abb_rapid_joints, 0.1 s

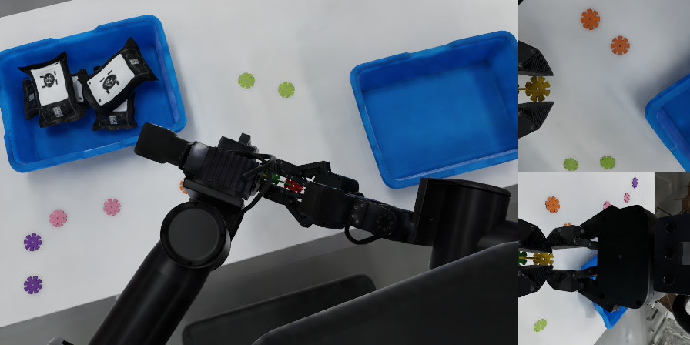R joints -3 -42 57 -108 -8 15 -5, 334 -9 137, 58 60 -55, 80 -54 26, 15. L joints -11 17 -47 -98 105 -12 75, 362 19 107, 20 -16 -97, 78 -57 26, 31. Camera 149 49 1008, 21 -6 -97, -26 -97 0
T_ROB_R: MoveAbsJ [-3.1,-42.5,56.6,-107.7,-8.3,15.2,-5.2], vmax, fine, tool0;
T_ROB_R: g_MoveTo 14.9;
T_ROB_L: MoveAbsJ [-11.2,17.0,-47.4,-98.0,105.2,-12.1,74.8], vmax, fine, tool0;
T_ROB_L: g_MoveTo 30.7;

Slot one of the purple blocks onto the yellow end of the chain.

T_ROB_R: MoveAbsJ [-3.1,-42.6,56.7,-107.6,-8.4,15.3,-5.4], vmax, fine, tool0;
T_ROB_R: g_MoveTo 15.8;
T_ROB_L: MoveAbsJ [-11.4,17.2,-47.1,-98.0,105.0,-12.7,74.9], vmax, fine, tool0;
T_ROB_L: g_MoveTo 15.8;
